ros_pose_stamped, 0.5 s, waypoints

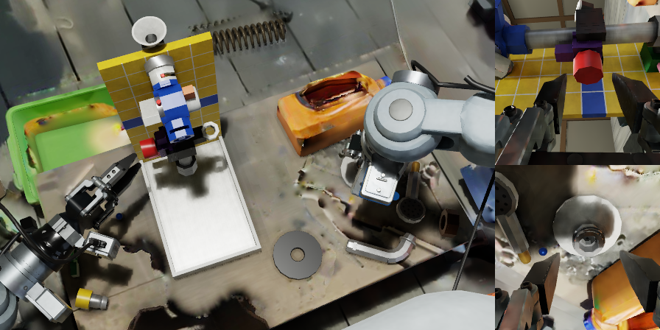R 371 -313 76, 20 -16 -97, 67 74 1, 55. L 478 60 170, 44 -90 2, 5 0 -100, 40. Camera 100 30 984, 35 -15 -92, -39 -92 0
right_pose: {position: {x: 0.3705, y: -0.3128, z: 0.0760}, orientation: {x: 0.357, y: 0.925, z: -0.041, w: 0.124}}
right_gripper: {position: 0.0548}
left_pose: {position: {x: 0.4783, y: 0.0598, z: 0.1701}, orientation: {x: -0.142, y: 0.686, z: -0.692, w: 0.174}}
left_gripper: {position: 0.0404}

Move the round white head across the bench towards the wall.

right_pose: {position: {x: 0.3771, y: -0.3179, z: 0.0397}, orientation: {x: 0.355, y: 0.926, z: -0.046, w: 0.122}}
right_gripper: {position: 0.0540}
left_pose: {position: {x: 0.4785, y: 0.0599, z: 0.1702}, orientation: {x: -0.142, y: 0.687, z: -0.692, w: 0.174}}
left_gripper: {position: 0.0408}
